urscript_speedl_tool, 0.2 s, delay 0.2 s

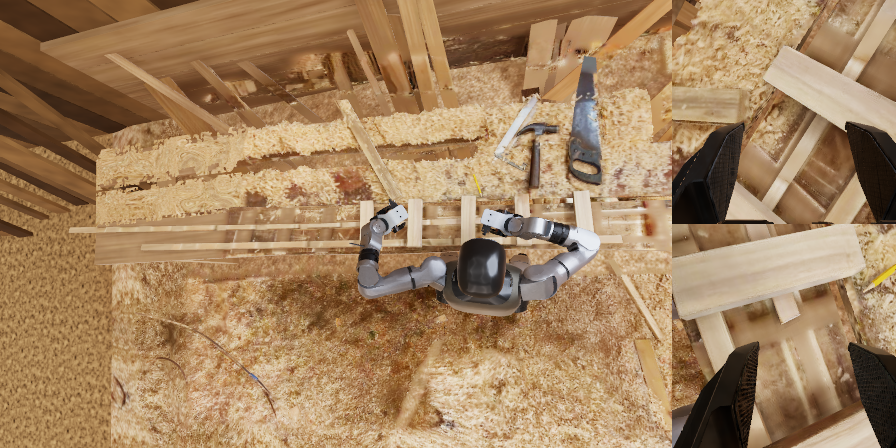R 40 1588 184, -48 84 25, 36 -7 93, 48. L -257 1550 211, 34 86 38, 51 18 -84, 58. Camera 1690, -29 95 12, 95 30 0

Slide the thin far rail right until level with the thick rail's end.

speedl(in_tool([0.011, -0.004, 0.042, 0.14, -0.18, -0.16]), a=5) # right
rq_move(108) # right
speedl(in_tool([-0.003, -0.003, -0.001, 0.00, 0.00, 0.00]), a=5) # left
rq_move(75) # left
